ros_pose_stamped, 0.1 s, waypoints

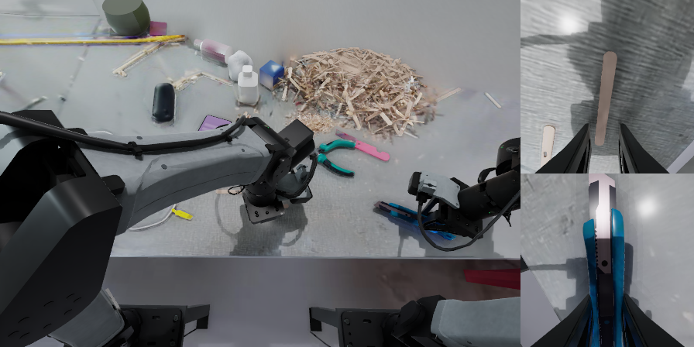R 209 -348 29, -3 27 -96, 90 -41 -14, 28. L 232 4 18, -2 0 -100, -95 -30 2, 27. Camera 58 3 547, 44 1 -90, 1 -100 0
right_pose: {position: {x: 0.2089, y: -0.3481, z: 0.0288}, orientation: {x: -0.838, y: -0.528, z: -0.063, w: 0.124}}
right_gripper: {position: 0.0281}
left_pose: {position: {x: 0.2316, y: 0.0042, z: 0.0183}, orientation: {x: 0.806, y: -0.592, z: -0.010, w: 0.007}}
left_gripper: {position: 0.0272}

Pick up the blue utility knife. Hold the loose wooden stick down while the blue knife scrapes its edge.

right_pose: {position: {x: 0.2344, y: -0.3606, z: 0.0284}, orientation: {x: -0.833, y: -0.540, z: -0.092, w: 0.073}}
right_gripper: {position: 0.0000}
left_pose: {position: {x: 0.2349, y: 0.0053, z: 0.0235}, orientation: {x: 0.770, y: -0.638, z: -0.006, w: -0.004}}
left_gripper: {position: 0.0280}
